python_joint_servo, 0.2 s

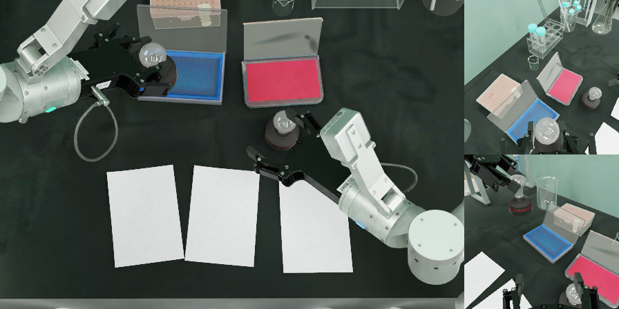R joints -2 42 -28 -119 32 23 8, 411 -42 135, 63 69 -35, 74 -67 0, 70. L joints -56 61 62 -112 -66 41 -5, 483 123 211, 54 -56 -63, -72 -69 -1, 34. Camera 150 8 859, 31 1 -95, 4 -100 1
right.servo_j([-0.029, 0.736, -0.484, -2.072, 0.566, 0.406, 0.132])
right.gripper.move(0.070)
left.servo_j([-0.981, 1.056, 1.090, -1.963, -1.152, 0.720, -0.085])
left.gripper.move(0.034)

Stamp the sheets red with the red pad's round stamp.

right.servo_j([0.011, 0.779, -0.461, -2.073, 0.601, 0.493, 0.171])
right.gripper.move(0.071)
left.servo_j([-0.968, 1.067, 1.125, -1.865, -1.080, 0.646, -0.178])
left.gripper.move(0.000)
